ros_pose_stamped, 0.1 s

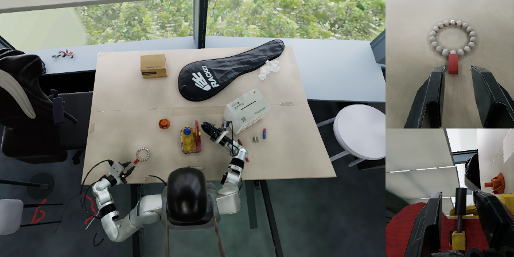R 348 -84 103, 66 73 14, 0 19 -98, 33. L 190 271 36, 63 -60 -49, -69 -72 0, 25. Camera 3 -15 1039, 33 -2 -94, -6 -100 0
right_pose: {position: {x: 0.3475, y: -0.0843, z: 0.1027}, orientation: {x: -0.594, y: 0.274, z: -0.225, w: 0.722}}
right_gripper: {position: 0.0326}
left_pose: {position: {x: 0.1896, y: 0.2710, z: 0.0358}, orientation: {x: 0.802, y: -0.321, z: 0.468, w: 0.187}}
left_gripper: {position: 0.0251}

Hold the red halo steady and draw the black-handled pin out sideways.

right_pose: {position: {x: 0.3475, y: -0.0843, z: 0.1027}, orientation: {x: -0.594, y: 0.274, z: -0.224, w: 0.722}}
left_pose: {position: {x: 0.1893, y: 0.2739, z: 0.0416}, orientation: {x: 0.802, y: -0.319, z: 0.469, w: 0.187}}
left_gripper: {position: 0.0256}
